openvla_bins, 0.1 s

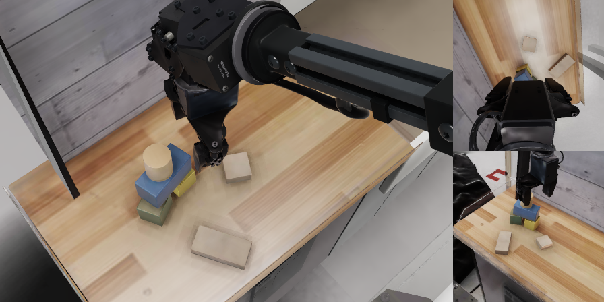R -29 -17 513, -2 45 89, 39 82 -41, 49. Camera 568, 1 -46 -89

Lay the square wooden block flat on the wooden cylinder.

134 132 143 128 132 136 253
